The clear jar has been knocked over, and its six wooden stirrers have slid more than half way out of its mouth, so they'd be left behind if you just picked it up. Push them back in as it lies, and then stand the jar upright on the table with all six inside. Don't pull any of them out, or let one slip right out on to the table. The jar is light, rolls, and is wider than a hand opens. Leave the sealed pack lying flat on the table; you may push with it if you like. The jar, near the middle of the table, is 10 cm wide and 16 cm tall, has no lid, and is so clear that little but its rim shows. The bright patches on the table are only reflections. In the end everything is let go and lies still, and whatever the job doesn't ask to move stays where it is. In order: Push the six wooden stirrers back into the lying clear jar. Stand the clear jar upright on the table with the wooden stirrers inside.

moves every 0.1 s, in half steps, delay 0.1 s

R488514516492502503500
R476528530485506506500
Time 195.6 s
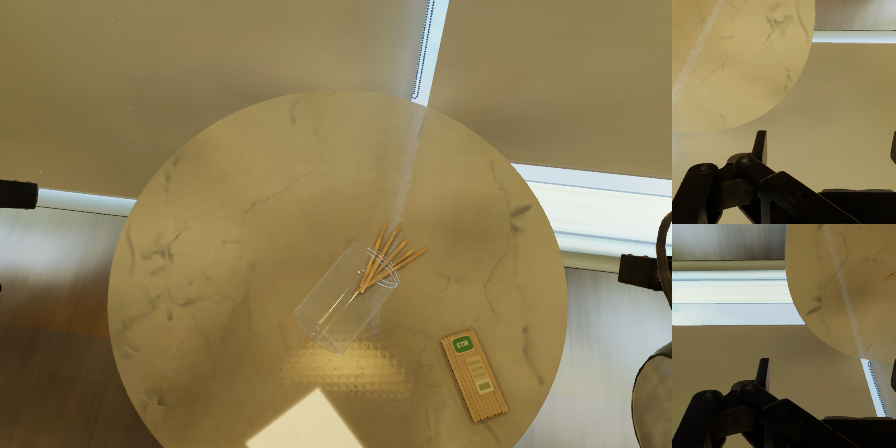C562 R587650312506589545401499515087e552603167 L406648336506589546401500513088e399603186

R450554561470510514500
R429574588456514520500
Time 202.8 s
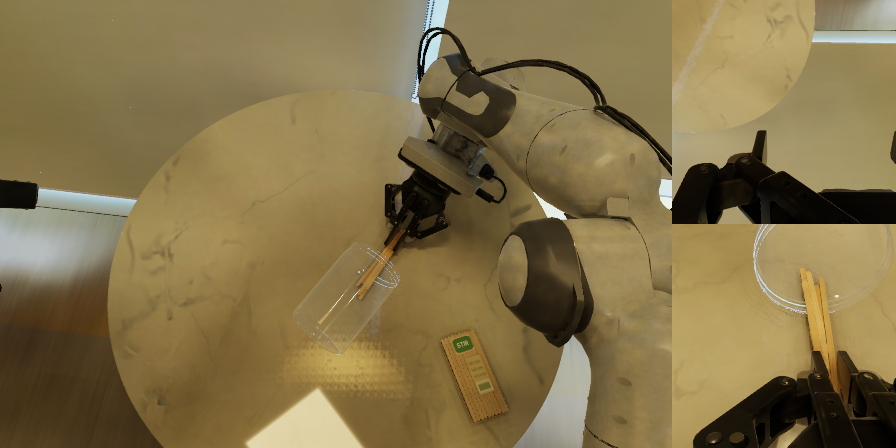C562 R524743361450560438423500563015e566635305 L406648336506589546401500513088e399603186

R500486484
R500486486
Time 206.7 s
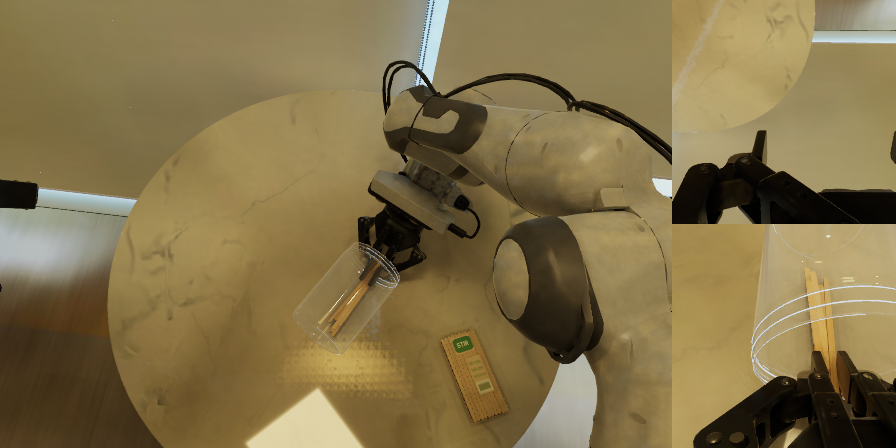C562 R513742345452560436421502562014e561621300 L406648336506589546401500513088e399603186

R504478501505504503509
R513470518504504501500
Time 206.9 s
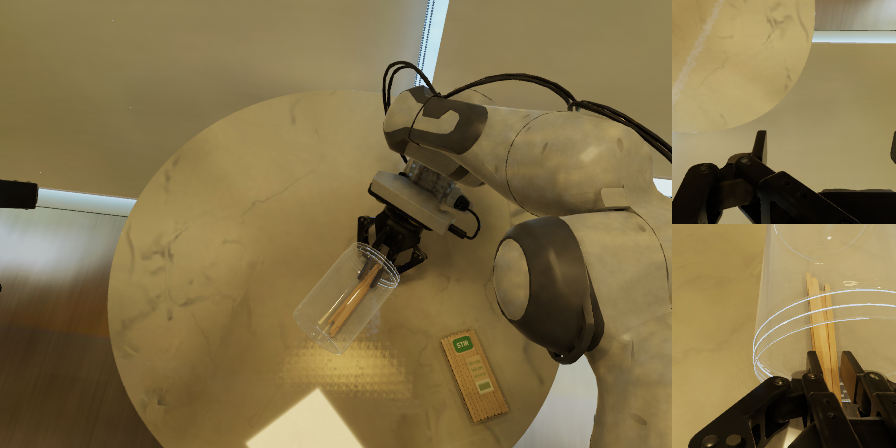C562 R513742345452561437421502562022e561621299 L406648336506589546401500513088e399603186

R522460531
R530454540
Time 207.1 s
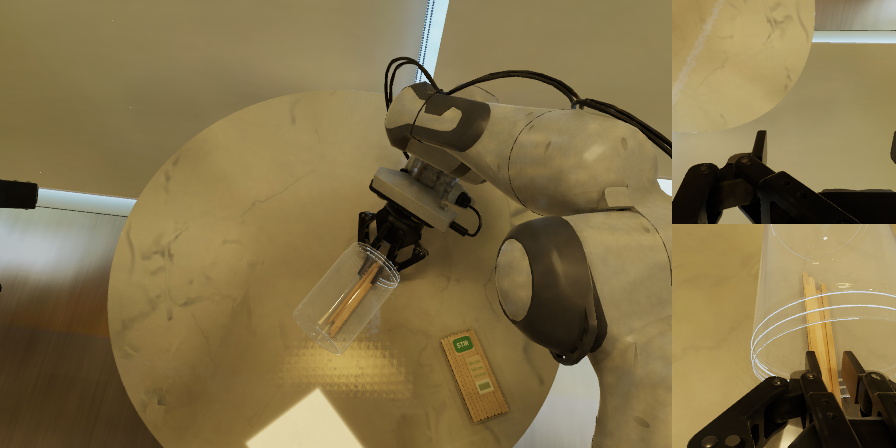C562 R513740347451562438422501562023e561620299 L406648336506589546401500513088e399603186

R545452534
R556456529
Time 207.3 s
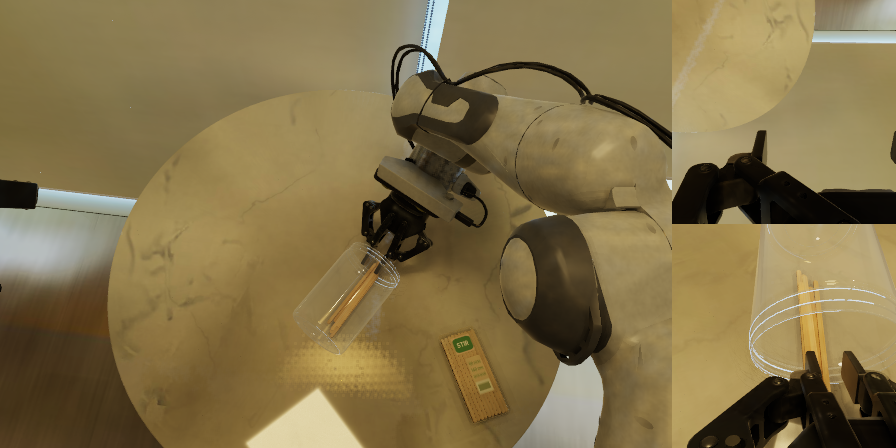C562 R515737350450562439422499563023e562620299 L406648336506589546401500513088e399603186

R566462511496502501510
R570466496496500499510
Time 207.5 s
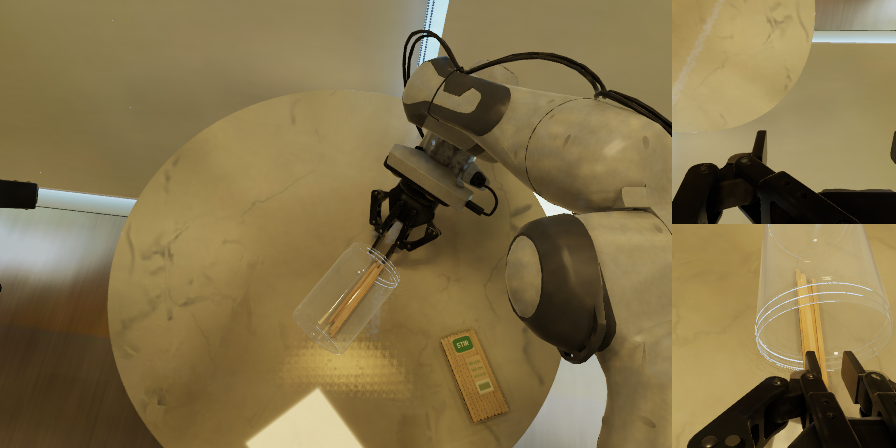C562 R518734353450562440423499563024e563619299 L406648336506589546401500513088e399603186

R565474473496498499514
R557476458496496499506
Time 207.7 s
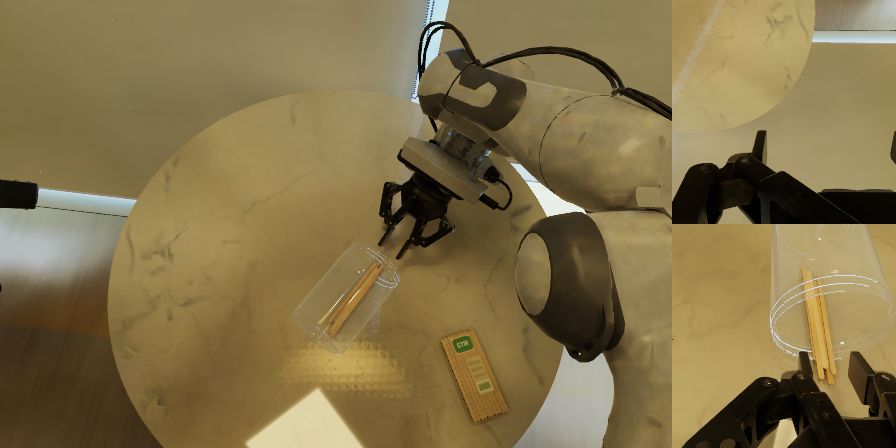C562 R522732354449562440423499564033e565619299 L406648336506589546401500513088e399603186

R539484446498496498505
R526490438
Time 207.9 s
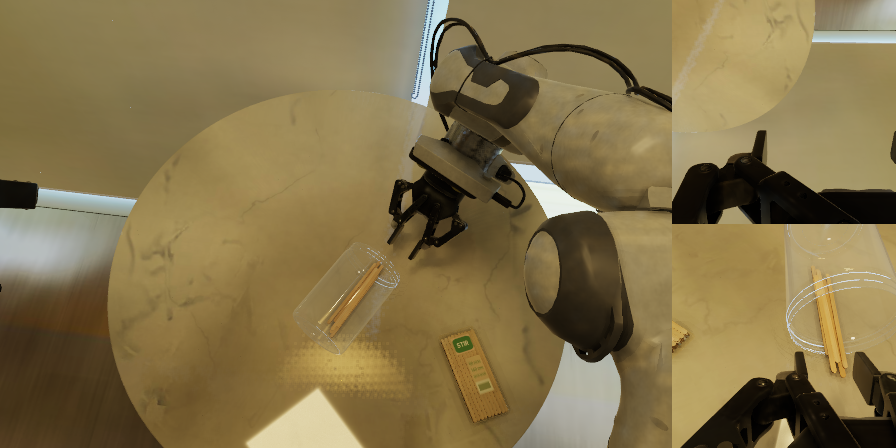C562 R527730354449562440424499564039e567618298 L406648336506589546401500513088e399603186

R515492447
R511496460
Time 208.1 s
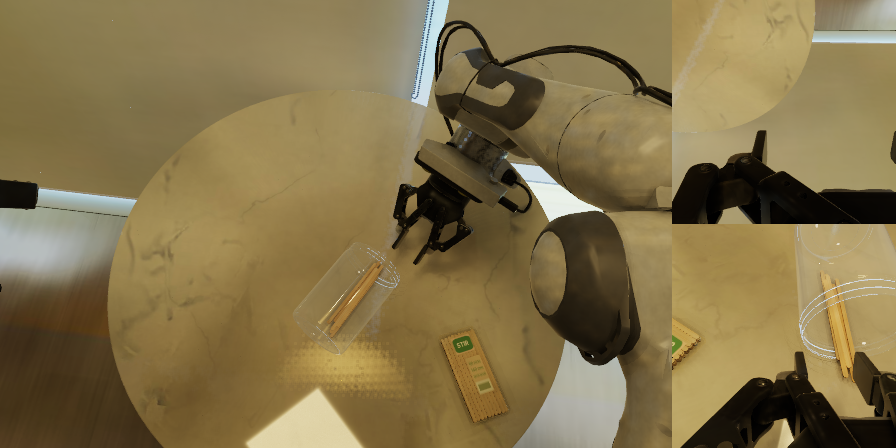C562 R528729351449561439423499564039e567616297 L406648336506589546401500513088e399603186

R510498470
R511502476
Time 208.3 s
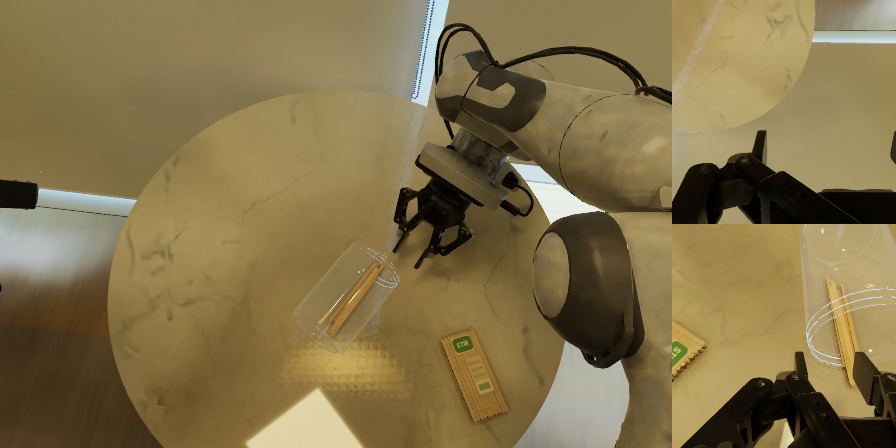C562 R528729349449561439423500564039e567615296 L406648336506589546401500513088e399603186

R509502481
R508502483
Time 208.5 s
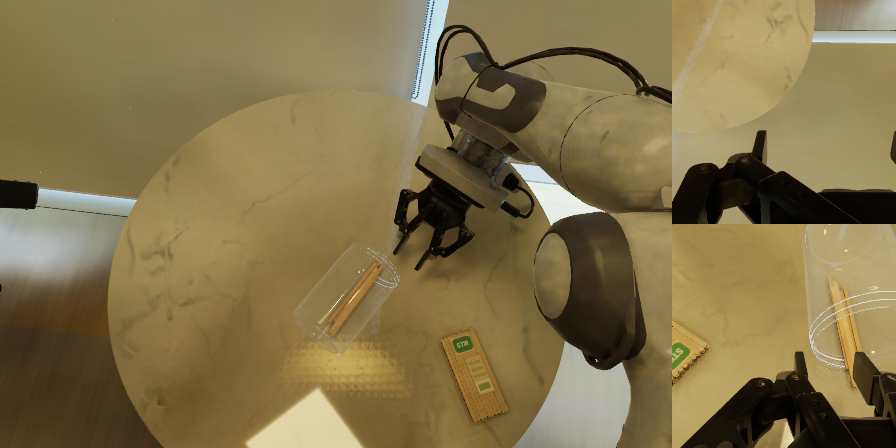C562 R529729348450561439423500564039e567614295 L406648336506589546401500513088e399603186

R507500489
R503498494
